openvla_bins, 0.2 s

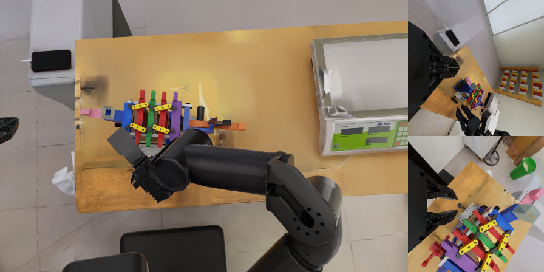R -150 90 983, -18 1 98, 74 -65 14, 33. L -452 -28 840, 54 -48 69, 75 64 -14, 0. Camera 1113, 0 -21 -98

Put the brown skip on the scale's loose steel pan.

127 127 132 128 127 129 84 128 128 128 128 128 128 0
